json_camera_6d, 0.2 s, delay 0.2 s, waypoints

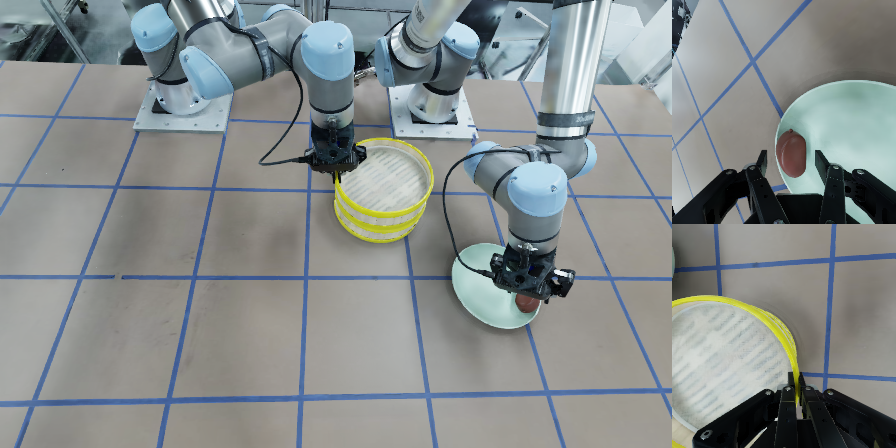R 2 -106 741, 5 49 87, -100 5 3, 8. L 406 145 696, 35 66 66, -78 -18 59, 64. Camera 708, 6 -50 -87
{"right": {"position": [0.002, -0.106, 0.741], "rotation": [0.027, 0.868, -0.495, -0.998, 0.049, 0.030], "gripper": 0.008}, "left": {"position": [0.406, 0.145, 0.696], "rotation": [-0.514, 0.725, -0.458, -0.785, -0.182, 0.593], "gripper": 0.064}}

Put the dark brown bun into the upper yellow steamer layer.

{"right": {"position": [0.005, -0.105, 0.741], "rotation": [0.027, 0.870, -0.493, -0.999, 0.047, 0.027], "gripper": 0.000}, "left": {"position": [0.408, 0.149, 0.700], "rotation": [-0.513, 0.727, -0.457, -0.783, -0.179, 0.596], "gripper": 0.064}}
